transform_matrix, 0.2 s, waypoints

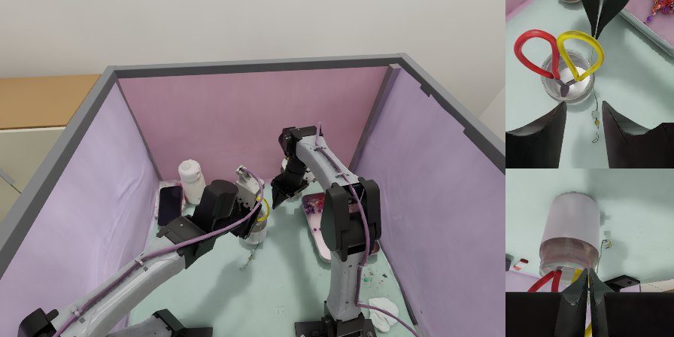R 331 -86 149, -8 17 -98, -78 -62 -5, 1. L 259 -1 198, 62 -55 -56, -66 -75 1, 36. Camera -109 -3 806, 67 -2 -74, -4 -100 -1
right matrix: 0.616 -0.784 -0.075 0.331 -0.766 -0.619 0.174 -0.086 -0.183 -0.050 -0.982 0.149; gripper: 0.001
left matrix: 0.421 -0.659 0.623 0.259 -0.363 -0.752 -0.550 -0.001 0.831 0.006 -0.556 0.198; gripper: 0.036

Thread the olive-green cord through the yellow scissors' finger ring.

right matrix: 0.539 -0.842 0.014 0.351 -0.842 -0.539 -0.002 -0.122 0.009 -0.011 -1.000 0.160; gripper: 0.000
left matrix: 0.413 -0.661 0.627 0.239 -0.356 -0.751 -0.556 0.017 0.838 0.007 -0.546 0.213; gripper: 0.050
